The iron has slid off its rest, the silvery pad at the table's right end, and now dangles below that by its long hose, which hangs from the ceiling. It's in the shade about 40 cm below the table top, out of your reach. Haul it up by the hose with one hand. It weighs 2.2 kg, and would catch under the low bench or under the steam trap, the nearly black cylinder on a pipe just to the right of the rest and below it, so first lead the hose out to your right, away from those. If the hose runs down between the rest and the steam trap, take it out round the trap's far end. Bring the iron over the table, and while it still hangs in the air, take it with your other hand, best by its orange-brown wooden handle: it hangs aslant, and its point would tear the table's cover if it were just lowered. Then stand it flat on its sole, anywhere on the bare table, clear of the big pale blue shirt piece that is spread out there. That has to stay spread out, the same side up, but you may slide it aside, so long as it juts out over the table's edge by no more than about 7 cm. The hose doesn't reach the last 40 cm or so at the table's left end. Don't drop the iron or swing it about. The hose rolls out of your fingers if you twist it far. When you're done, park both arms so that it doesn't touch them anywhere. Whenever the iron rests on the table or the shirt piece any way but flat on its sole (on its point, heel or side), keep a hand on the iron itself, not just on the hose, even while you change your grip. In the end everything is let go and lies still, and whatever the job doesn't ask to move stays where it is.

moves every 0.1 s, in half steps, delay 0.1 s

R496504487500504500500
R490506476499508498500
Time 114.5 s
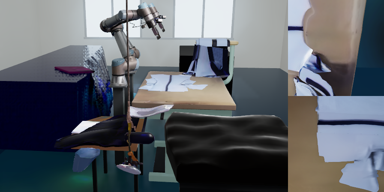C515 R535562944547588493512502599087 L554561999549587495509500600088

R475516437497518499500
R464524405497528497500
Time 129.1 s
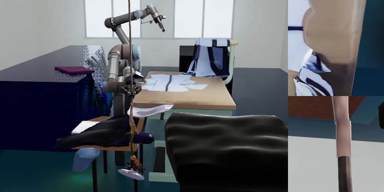C515 R486622717511528405599500512012 L554561999549587495509500600088

hold
hold
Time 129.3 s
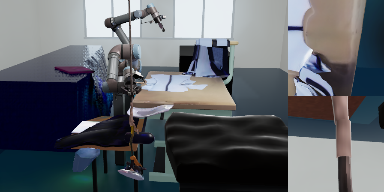C515 R486622717511528405599500512012 L554561999549587495509500600088

hold
hold
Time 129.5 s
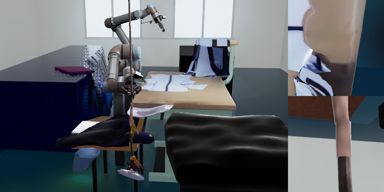C515 R486622717511528405599500512012 L554561999549587495509500600088

hold
hold
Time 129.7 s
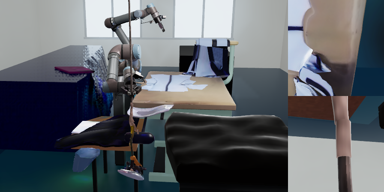C515 R486622717511528405599500512012 L554561999549587495509500600088

hold
hold
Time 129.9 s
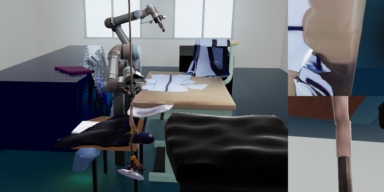C515 R486622717511528405599500512012 L554561999549587495509500600088

hold
hold
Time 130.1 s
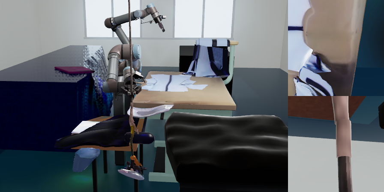C515 R486622717511528405599500512012 L554561999549587495509500600088

hold
R500498500 L500500500500500500471
R500494500 L500500500500500500471
